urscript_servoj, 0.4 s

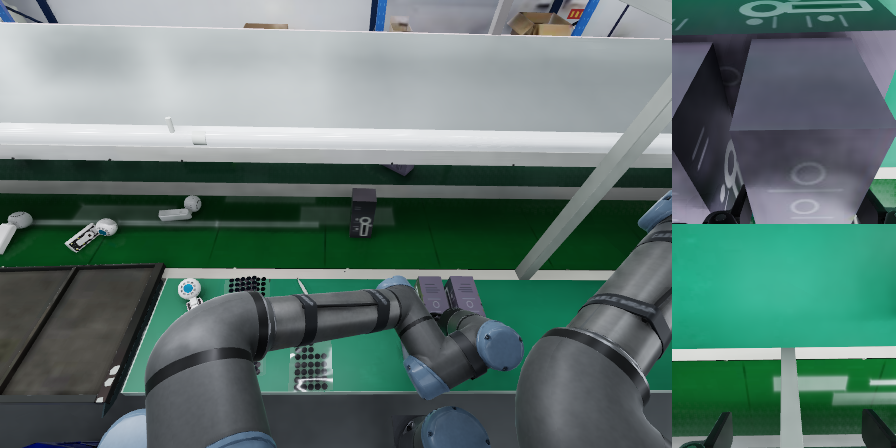R joints -144 -83 -94 -77 110 129, 266 -739 386, 42 0 -91, 0 100 0, 88. L joints -157 -120 -89 -47 122 117, 279 -347 153, 58 0 -82, 0 100 0, 72. Camera -96 -56 932, 67 -3 -75, -1 -100 2
servoj([-2.5057, -1.4555, -1.6389, -1.3443, 1.9201, 2.2499]) # right
rq_move(0) # right
servoj([-2.7442, -2.0868, -1.5519, -0.8121, 2.1313, 2.0380]) # left
rq_move(46) # left

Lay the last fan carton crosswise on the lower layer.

servoj([-2.7736, -1.9968, -1.5658, -0.9048, 2.1378, 2.0039]) # left
rq_move(0) # left
